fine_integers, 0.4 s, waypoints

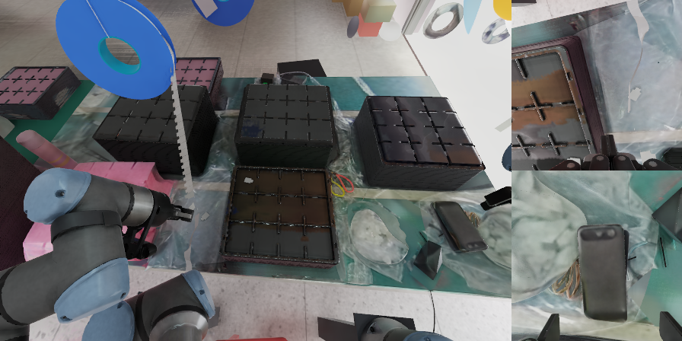R 363 -623 181, 0 0 -100, -16 99 0, 87. L 265 224 232, 28 -21 -93, 20 97 -16, 2. Camera 76 -1 764, 53 9 -84, 8 -100 -5
36347,-62334,18120,-2499,31282,12,8685,26514,22413,23180,2531,28089,-2727,180

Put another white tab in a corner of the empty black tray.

36330,-62336,18095,-2503,31278,9,8760,26793,22001,23710,2537,28060,-2713,0
